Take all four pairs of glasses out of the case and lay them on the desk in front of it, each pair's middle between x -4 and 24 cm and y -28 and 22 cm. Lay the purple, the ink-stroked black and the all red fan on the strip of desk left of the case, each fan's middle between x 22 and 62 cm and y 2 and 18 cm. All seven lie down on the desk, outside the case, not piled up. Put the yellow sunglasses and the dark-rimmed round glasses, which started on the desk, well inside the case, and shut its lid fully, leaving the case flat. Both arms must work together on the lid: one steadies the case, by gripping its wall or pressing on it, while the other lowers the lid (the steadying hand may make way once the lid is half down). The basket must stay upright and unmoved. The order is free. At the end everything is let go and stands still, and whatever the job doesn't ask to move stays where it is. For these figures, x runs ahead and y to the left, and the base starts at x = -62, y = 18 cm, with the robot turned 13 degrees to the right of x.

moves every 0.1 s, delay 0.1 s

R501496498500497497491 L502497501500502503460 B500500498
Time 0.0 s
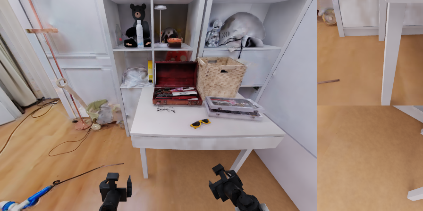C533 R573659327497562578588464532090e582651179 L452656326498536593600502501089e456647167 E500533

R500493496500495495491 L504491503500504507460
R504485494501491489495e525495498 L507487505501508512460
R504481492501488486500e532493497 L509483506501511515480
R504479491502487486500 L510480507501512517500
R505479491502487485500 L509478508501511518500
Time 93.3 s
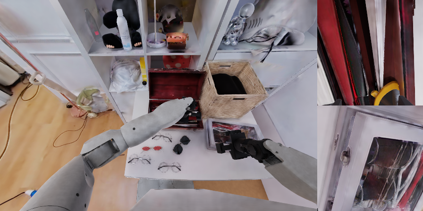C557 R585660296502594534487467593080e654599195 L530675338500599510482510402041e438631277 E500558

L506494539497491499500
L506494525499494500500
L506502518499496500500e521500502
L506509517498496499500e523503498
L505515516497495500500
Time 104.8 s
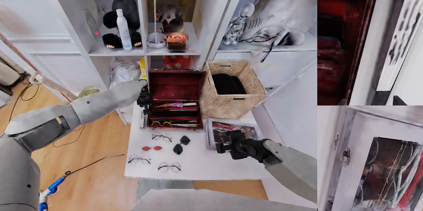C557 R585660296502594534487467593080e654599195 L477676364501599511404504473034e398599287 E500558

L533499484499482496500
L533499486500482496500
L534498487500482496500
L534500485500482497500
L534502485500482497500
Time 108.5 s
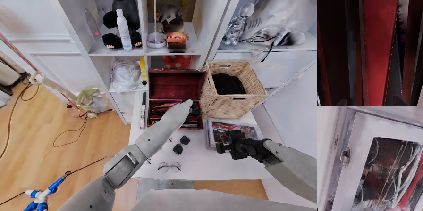C557 R585660296502594534487467593080e654599195 L533688348501598521497521402034e458643259 E500558

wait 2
L500503499
L501507499500502500500
L500510499
L499510500e512504488
L501507501500501500500e514504487
L504506498
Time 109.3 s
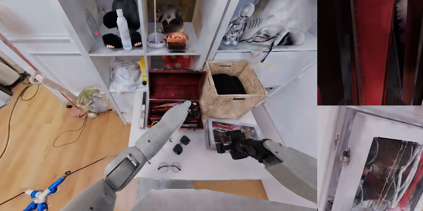C557 R585660296502594534487467593080e654599195 L532692350501598521495521402034e459644257 E500558

L505506497
L501506501
L500505502
L501503501e509501494
L502500501e509501494
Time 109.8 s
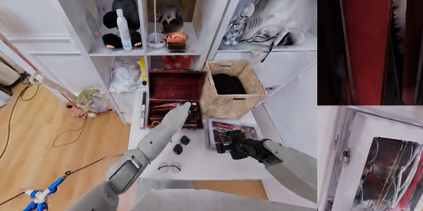C557 R585660296502594534487467593080e654599195 L533695349502598520494520402034e462644255 E500558

L503500499
L502500499500500500492
L500500500501500500492
L501500500501500500485
L500499500500500500485
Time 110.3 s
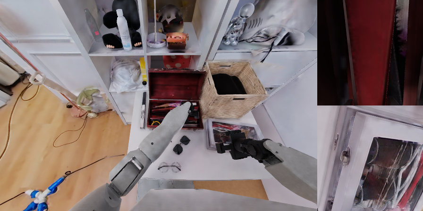C557 R585660296502594534487467593080e654599195 L533695349502598520494521402022e464645254 E500558

L500499500500500500487
L500499500500500500492
L500499500500500500492
L500499500500500500492
hold
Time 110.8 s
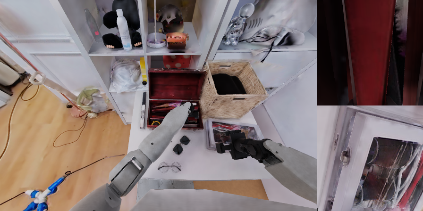C557 R585660296502594534487467593080e654599195 L533695349502598520494521402021e463645254 E500558

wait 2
L500493501
L499486502
L495476502
L494468503
L488464505
L484465505
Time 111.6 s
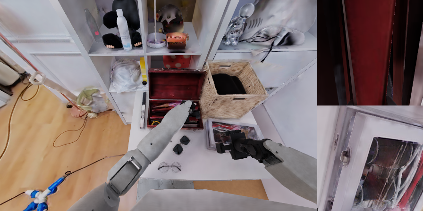C557 R585660296502594534487467593080e654599195 L532686347502598518493518402021e460645255 E500558

L475472504501506501490e482499502
L468478506501511502490e475498503
L462487507501515502490
L459494506499517503490
L472497505500510502490
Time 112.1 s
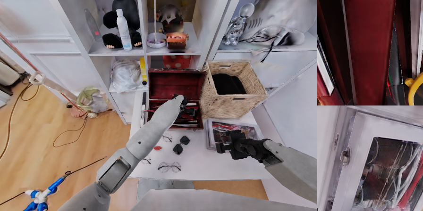C557 R585660296502594534487467593080e654599195 L518679347504599516472517405021e449643257 E500558

L472493508501510502490e468490511
L471492506500516502490e461487513
L476491507500512502490
L466492513502509502490
L467493509501515502490
